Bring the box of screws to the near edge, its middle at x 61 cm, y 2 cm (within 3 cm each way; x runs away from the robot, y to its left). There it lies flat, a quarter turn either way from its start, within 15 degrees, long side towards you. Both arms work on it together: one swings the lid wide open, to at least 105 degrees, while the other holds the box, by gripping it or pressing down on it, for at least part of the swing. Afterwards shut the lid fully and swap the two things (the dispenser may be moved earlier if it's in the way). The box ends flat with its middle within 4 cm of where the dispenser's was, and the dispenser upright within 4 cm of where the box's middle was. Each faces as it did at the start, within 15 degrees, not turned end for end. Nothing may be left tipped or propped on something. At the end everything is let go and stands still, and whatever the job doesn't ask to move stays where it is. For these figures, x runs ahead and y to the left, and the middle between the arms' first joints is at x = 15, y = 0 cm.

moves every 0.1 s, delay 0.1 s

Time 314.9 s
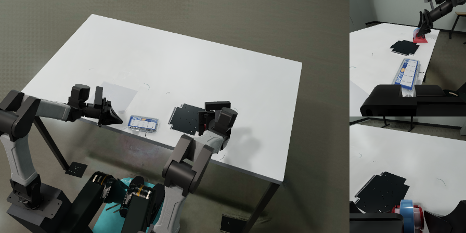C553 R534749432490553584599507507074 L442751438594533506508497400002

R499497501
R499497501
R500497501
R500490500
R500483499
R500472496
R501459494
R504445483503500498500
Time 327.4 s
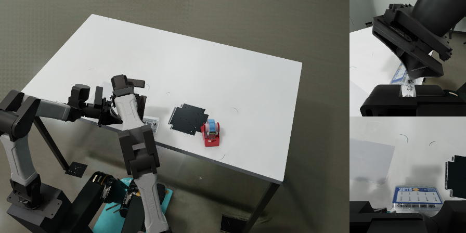C553 R456746437506586550598505480050 L442751438594533506508497400002

hold
hold
R498499491501501499500
R496498481502502499500
R495495471504502499500
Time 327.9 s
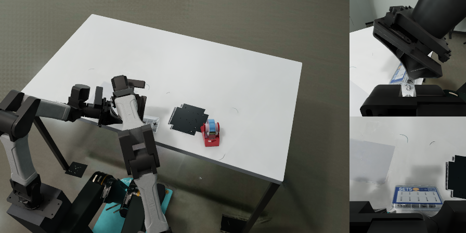C553 R457749435507587549598504479050 L442751438594533506508497400002

R493487468508502499500
R492480478517498499500
R494479490525495499500
R504483502528491500508
R512486510528487500508
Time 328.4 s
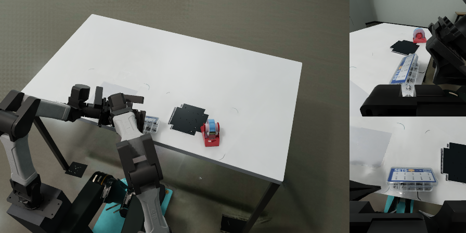C553 R457751421508581559598503483052 L442751438594533506508497400002

R516486518527482501510
R520483521526479503500
R521481523526476504508 L505501501
R517480521526474504505 L511503501
R513480518525471503508 L515505502
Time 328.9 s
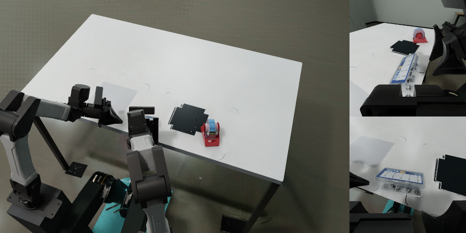C553 R470753421494565576600507502066 L442751438594533506508497400002

R511481516525470502505 L520507503
R502479513520476502500 L515507505
R497480517517479501500 L510508507
R494483519513482501500 L506508509
R495489518510484501500 L505509508
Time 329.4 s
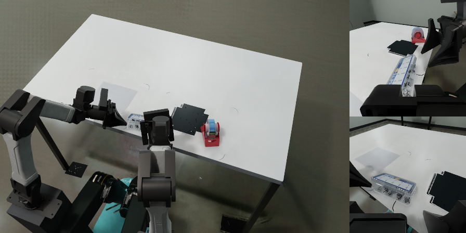C553 R475750425473548583596508527071 L446753437594534505507497400002

R497495513506488500500 L505508506
R498493514505491500500 L505507505
R495490515504493500500 L505507504
R495490517504494500500 L504509504
R497492516503495500500 L503510503
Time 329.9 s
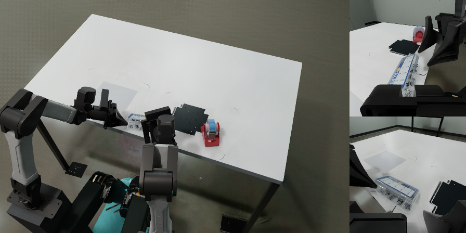C553 R476750428465545582593508535071 L447755438594533506507498400002

R498495514502495500500 L503510502
R499496513501496500500 L503510502
R498496510501496500500 L503509502
R498497506500497500500 L502508501
R497498504 L502508500
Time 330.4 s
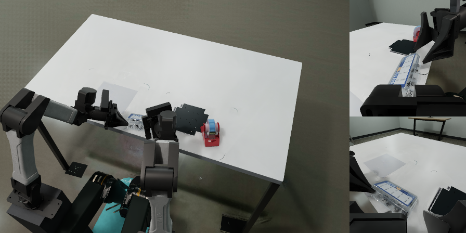C553 R476749431463543582592507537071 L447756439594533507507499400002

R497499503 L502508500
R497499503 L502508500
R497500503 L501508500
R498500502 L500507499
R498502500 L500507498
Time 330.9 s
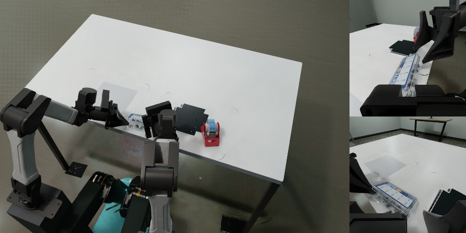C553 R476748432462543582592507539071 L448756439595532507507500400002

R499502498 L499507498
R499502498 L499507498
L498506498
L498506497
L498506497
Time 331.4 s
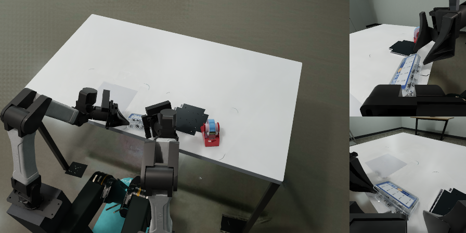C553 R476749432462544581592507539071 L448756439595532507507500400002

L498506497
L498506497
L498506497
R501504499 L498506497
R502508498 L498506497
R503509500 L498506497
R503508502 L498506497
R503504505501499500500 L498506497
R504499509502498499500 L498506497
R503493515503494499500 L498506497
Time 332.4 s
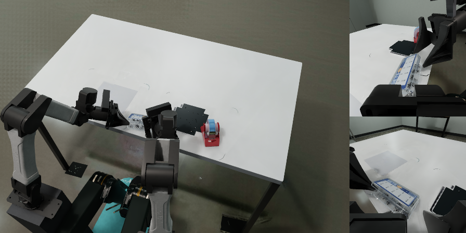C553 R476753432461546580591508540071 L448756439595532507507500400002

R503488518503492500500 L498506497
R502488520502487500500 L498505497
R500490519500483500500 L498506497
R497494521499478500500 L498506497
R494497521497475500500 L498506497
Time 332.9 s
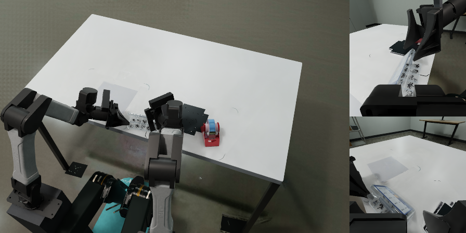C553 R477746442449542575584506554071 L448756439595532507507500400002

R490501519497472500500 L498505497
R486503516496471500500 L498505497
R484506512495472500500 L498506497
R484507508495474501500 L498506497
R487508499494481501500 L498505497
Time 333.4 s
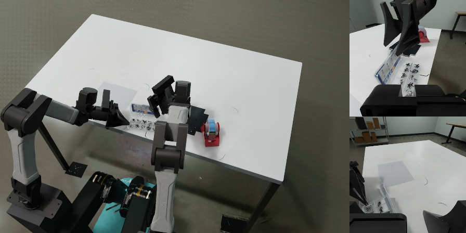C553 R475743455428542556563503578071 L448756439595532507507500400002

R490510497494486501500 L498505497
R493510497494490501500 L498505497
R495508500496493501500 L498505497
R497507501497495501500 L498505497
R498506501497497501500 L498505497
